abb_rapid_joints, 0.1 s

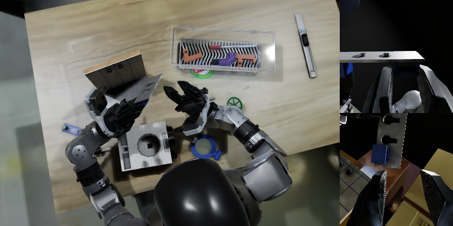R joints -10 -22 15 7 -54 -46 -51, 264 -75 184, 54 41 73, -24 -76 60, 36. L joints -37 17 7 7 -86 72 -52, 252 8 248, -2 -80 60, -51 53 68, 24. Camera 100 19 931, 15 -8 -99, -46 -89 0
T_ROB_R: MoveAbsJ [-10.2,-22.3,15.5,7.3,-53.8,-45.8,-51.3], vmax, fine, tool0;
T_ROB_R: g_MoveTo 35.6;
T_ROB_L: MoveAbsJ [-36.7,17.4,6.6,6.5,-85.8,71.7,-51.8], vmax, fine, tool0;
T_ROB_L: g_MoveTo 23.9;

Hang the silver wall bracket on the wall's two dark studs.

T_ROB_R: MoveAbsJ [-11.6,-20.5,16.6,8.4,-56.7,-46.1,-54.3], vmax, fine, tool0;
T_ROB_R: g_MoveTo 36.0;
T_ROB_L: MoveAbsJ [-39.2,16.0,6.5,8.0,-87.1,71.8,-52.1], vmax, fine, tool0;
T_ROB_L: g_MoveTo 0.0;
